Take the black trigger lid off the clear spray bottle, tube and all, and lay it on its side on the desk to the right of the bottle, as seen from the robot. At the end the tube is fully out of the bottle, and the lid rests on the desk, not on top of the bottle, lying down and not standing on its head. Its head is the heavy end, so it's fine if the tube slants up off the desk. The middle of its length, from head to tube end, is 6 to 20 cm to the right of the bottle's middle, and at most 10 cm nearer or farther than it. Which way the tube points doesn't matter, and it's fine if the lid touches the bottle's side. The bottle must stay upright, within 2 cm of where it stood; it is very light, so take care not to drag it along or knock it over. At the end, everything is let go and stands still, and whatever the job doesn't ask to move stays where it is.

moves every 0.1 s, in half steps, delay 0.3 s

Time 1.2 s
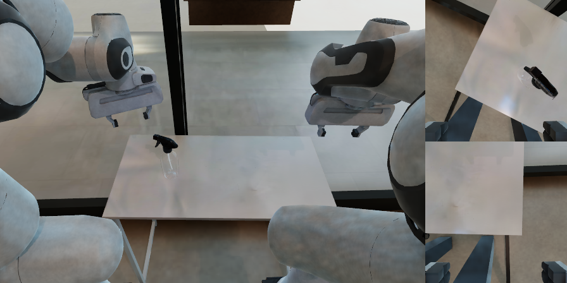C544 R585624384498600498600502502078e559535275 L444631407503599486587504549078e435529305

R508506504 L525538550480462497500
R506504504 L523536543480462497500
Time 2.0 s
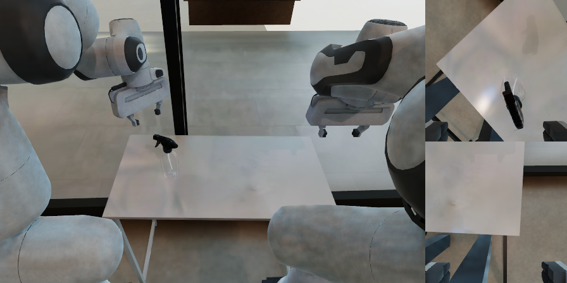C544 R586625385499600496600501504078e559534277 L452640421513596475560512579078e435534327

L507526516486474497500
L505526514486472497500
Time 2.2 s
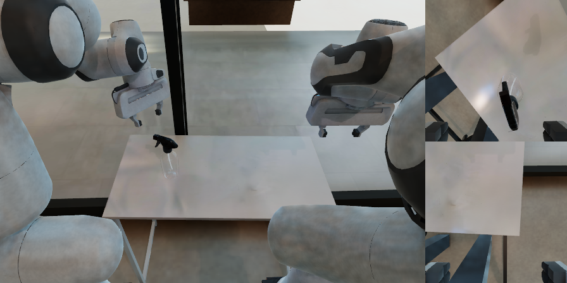C544 R586625385499600496600501504078e559534277 L453641422516595474554514583078e435535330

L503528512484470497500
L503526510486472497500
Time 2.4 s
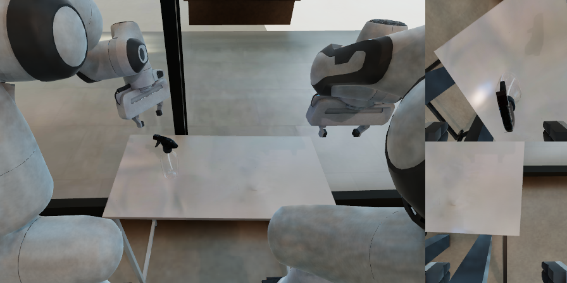C544 R586625385499600496600501504078e559534277 L453642423517595473549516586078e434536331

L503522510488480497500
L502518508492488498500
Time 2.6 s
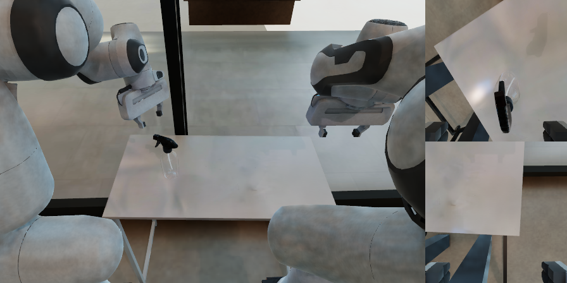C544 R586625385499600496600501504078e559534277 L454643423519594472544517588078e434537333

L502512508494492498500
L502510508494494498500
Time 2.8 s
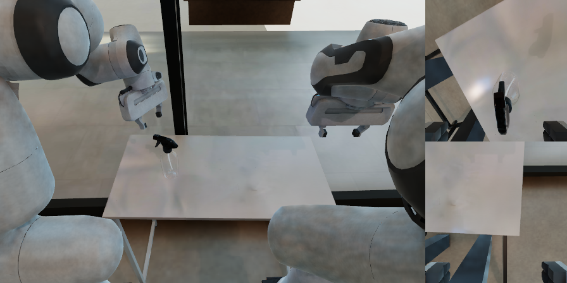C544 R586625385499600496600501504078e559534277 L454645424521593471538519590078e434537334

L502510508494494498500
L502510506494496496500
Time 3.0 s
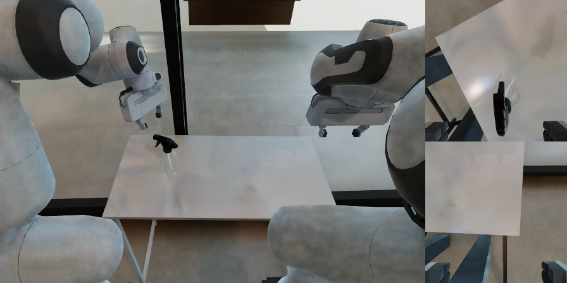C544 R586625385499600496600501504078e559534277 L454645424522593471537520591078e434537334

L502510506494496498500
L502510506
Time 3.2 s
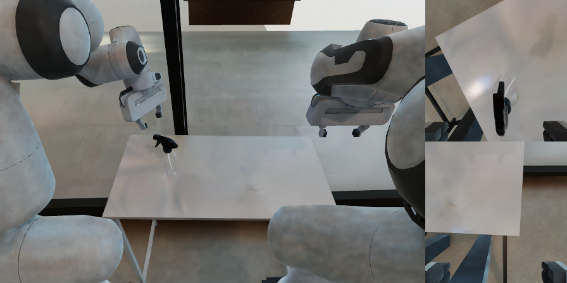C544 R586625385499600496600501504078e559534277 L454645424522593471536520591078e434537335

L502506504
hold
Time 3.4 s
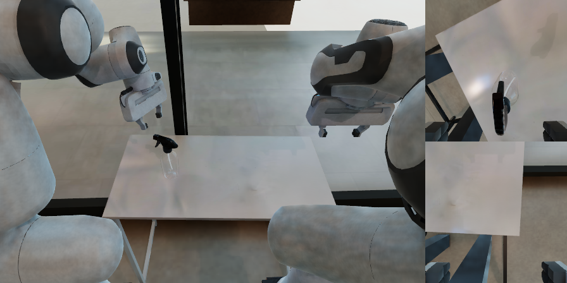C544 R586625385499600496600501504078e559534277 L454646424523593470535521591078e434538335

hold
L500496498
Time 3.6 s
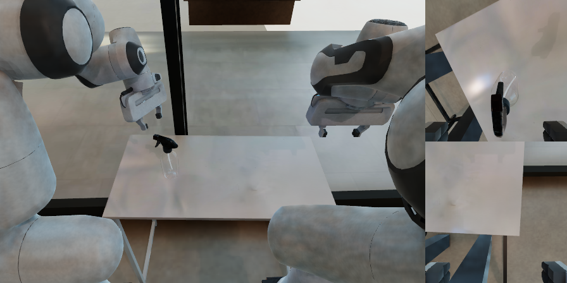C544 R586625385499600496600501504078e559534277 L454647425523592469535522591078e434538337

L500496498
L500496496
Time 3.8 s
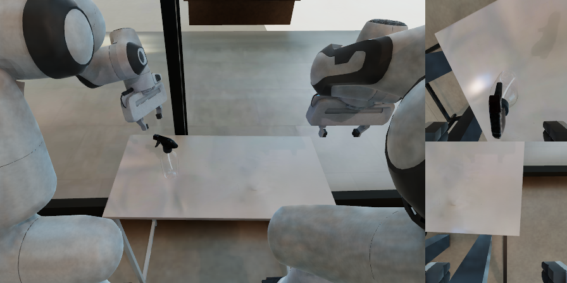C544 R586625385499600496600501504078e559534277 L454647425524592469534522591078e434539337

L500496496
L500496496
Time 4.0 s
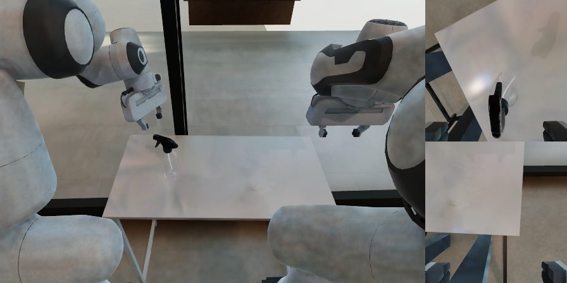C544 R586625385499600497600501504078e559534277 L454647425524592469534522591078e434539337

L500496496
L500496496
L500496496
L500496496
L505520490502500500495
L509536484502500500495
L511546481502500500494
L513554481502500500494
L513554485502500500495
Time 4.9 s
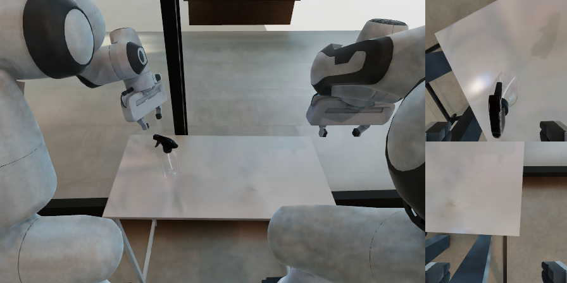C544 R586625385499600497600501504078e559534277 L454647425524592469534522591071e434539337

L513552489502502500494
L510548493502502500494
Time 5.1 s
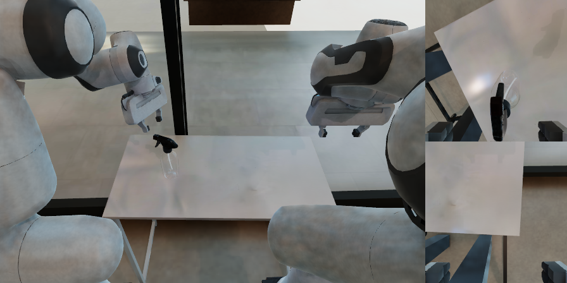C544 R586625385499600497600501504078e559534277 L454649423524592469534523591065e434539337

L510544495502502500494
L510540497
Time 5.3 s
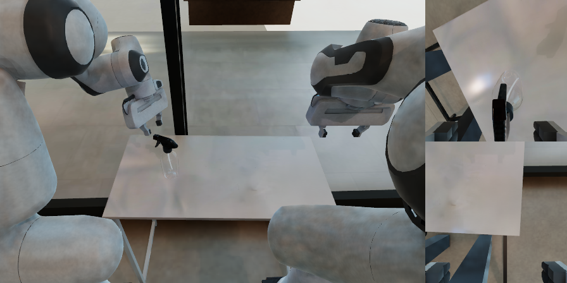C544 R586625385499600497600501504078e559534277 L455652422524592468534523591060e434539338

L510536499504502500495
L510534499504502498494
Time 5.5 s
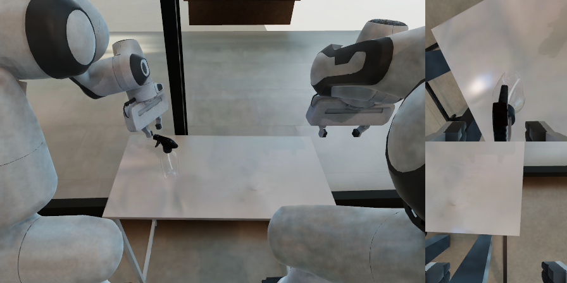C544 R586625385499600497600501504078e559534277 L455654421523592468534523591052e434539338

L508536496504502498495
L508532496502502498495
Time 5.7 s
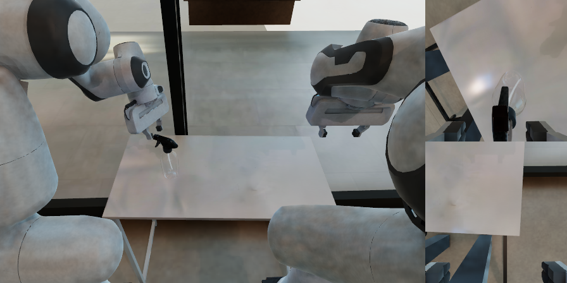C544 R586625385499600497600501504078e559534277 L455656421523592468534523591049e434540339

L506528498502502500494
L506524500502502500494
